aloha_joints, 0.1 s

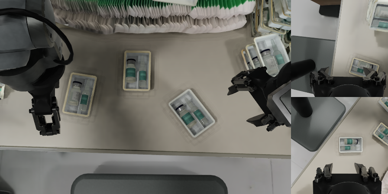R joints 40 37 -98 108 12 -13 -50, 412 -170 136, 5 17 -98, 80 59 14, 60. L joints 131 65 -64 -97 113 -40 -34, 406 169 131, -14 7 -99, 98 13 -13, 89. Camera 288 -3 714, 23 1 -97, 1 -100 -1
[2.289, 1.126, -1.111, -1.687, 1.968, -0.704, -0.592, 1.00, 0.693, 0.647, -1.719, 1.889, 0.208, -0.235, -0.879, 0.67]

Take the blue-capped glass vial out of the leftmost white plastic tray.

[2.293, 1.258, -1.133, -1.647, 2.067, -0.739, -0.623, 1.00, 0.693, 0.647, -1.719, 1.889, 0.208, -0.235, -0.879, 0.67]
